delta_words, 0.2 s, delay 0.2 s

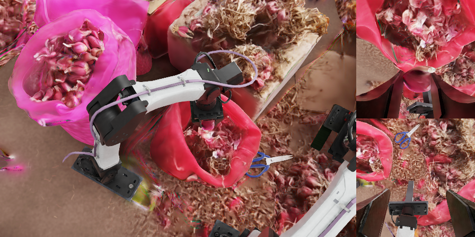R 359 767 191, 24 88 40, 87 -1 -50, 87. L 89 1012 341, 9 99 5, 99 -9 8, 38. Camera 1385, 0 94 33, 100 0 0

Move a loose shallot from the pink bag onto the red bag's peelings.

R right 0 L right 44 down 47 near 10 tipnear 1 tipright 2 close 6
